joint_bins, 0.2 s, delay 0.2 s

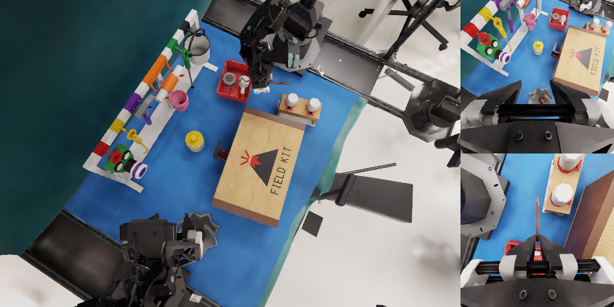R joints -13 -12 43 17 73 -138, -3 -252 109, -32 -16 -94, -45 89 0, 5. L joints -43 -48 41 41 79 -72, -1 254 282, 35 -61 -71, -86 -51 1, 59. Camera -118 201 891, 12 -22 -97, -87 -49 0

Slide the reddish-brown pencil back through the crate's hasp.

125 127 111 133 142 158 0 128 128 128 128 128 128 224
